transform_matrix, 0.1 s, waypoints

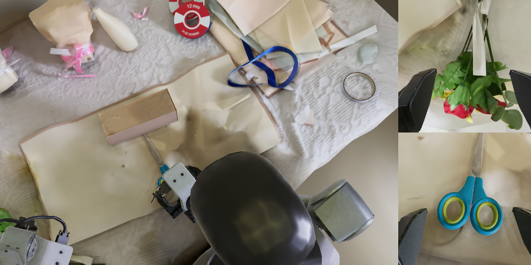R 241 36 21, 75 15 -65, 20 -98 0, 80. L 246 365 91, 20 23 -95, -74 68 1, 71. Camera -2 105 961, 32 -18 -93, -49 -87 0
right matrix: 0.636 0.202 0.745 0.241 0.134 -0.979 0.152 0.036 0.760 0.003 -0.650 0.021; gripper: 0.080
left matrix: -0.646 -0.737 0.197 0.246 -0.701 0.676 0.229 0.365 -0.302 0.010 -0.953 0.091; gripper: 0.071

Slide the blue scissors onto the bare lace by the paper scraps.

right matrix: 0.636 0.200 0.746 0.244 0.134 -0.980 0.148 0.036 0.760 0.005 -0.650 0.013; gripper: 0.082
left matrix: -0.649 -0.736 0.193 0.246 -0.700 0.677 0.229 0.365 -0.299 0.013 -0.954 0.090; gripper: 0.072
